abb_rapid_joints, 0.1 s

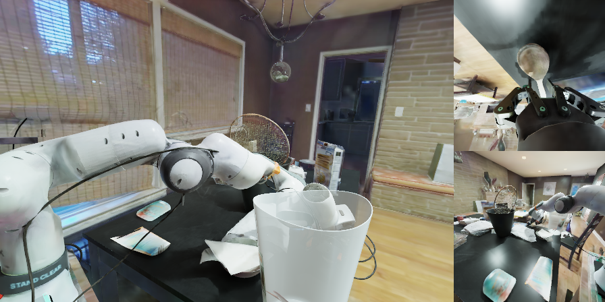R joints -26 74 -1 -54 44 157 -60, 801 -385 14, 60 -1 -80, 3 100 0, 45. Camera -18 -613 530, 70 68 -21, 70 -71 2
MoveAbsJ [-26.0,73.9,-1.3,-54.3,44.1,157.2,-60.2], vmax, fine, tool0;
g_MoveTo 45.0;

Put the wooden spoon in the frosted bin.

MoveAbsJ [-25.2,74.8,-2.9,-53.3,43.4,156.8,-57.6], vmax, fine, tool0;
